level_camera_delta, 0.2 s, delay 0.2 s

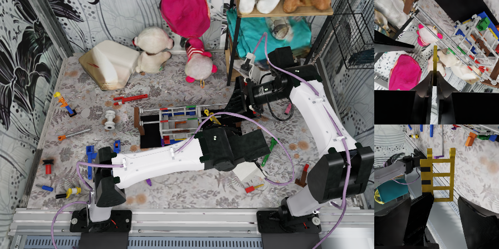R 104 698 417, -84 54 5, 53 81 24, 69. L 77 715 374, 18 76 62, -70 54 -46, 5. Camera 963, -3 87 49, 100 3 0

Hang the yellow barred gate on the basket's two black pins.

R505496502499499502501 L502502500500500501495
